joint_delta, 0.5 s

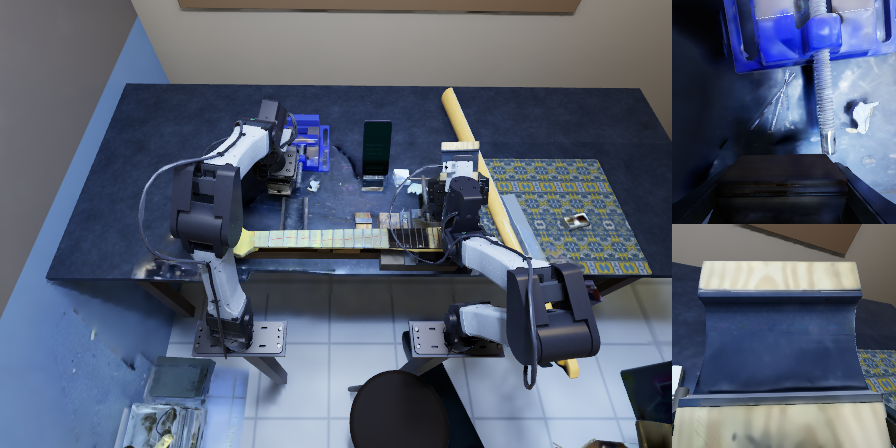R joints 7 70 21 30 24 -11, 357 -271 158, 91 -29 -29, -20 -93 30, 86. L joints -10 108 80 -45 1 -4, 413 176 90, 30 -6 -95, -10 -99 3, 60. Camera -178 38 873, 49 -1 -87, 0 -100 1

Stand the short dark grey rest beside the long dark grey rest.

R643509464654582400481 L389429457467442366481
